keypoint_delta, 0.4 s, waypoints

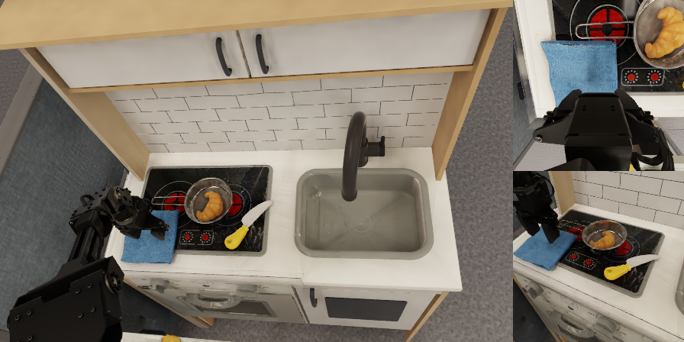R -331 679 293, -2 100 9, 99 2 -11, 44. Camera 808, -16 85 50, 98 19 0

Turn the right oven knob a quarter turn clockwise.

R559502447486490526476502526
